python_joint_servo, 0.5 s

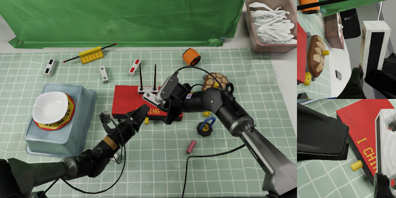R joints 23 87 -66 36 45 -58, 318 -61 194, 30 57 -77, 88 -47 -1, 24. L joints -52 91 -27 -14 -59 -75, 291 3 197, 77 -63 -2, -9 -14 99, 50. Camera 6 -30 848, 45 2 -89, 2 -100 -2
right.servo_j([0.404, 1.526, -1.147, 0.628, 0.788, -1.015])
right.gripper.move(0.024)
left.servo_j([-0.906, 1.597, -0.477, -0.238, -1.038, -1.313])
left.gripper.move(0.050)

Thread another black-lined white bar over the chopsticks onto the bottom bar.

right.servo_j([0.404, 1.526, -1.147, 0.628, 0.788, -1.014])
right.gripper.move(0.000)
left.servo_j([-0.904, 1.607, -0.479, -0.228, -1.037, -1.315])
left.gripper.move(0.051)
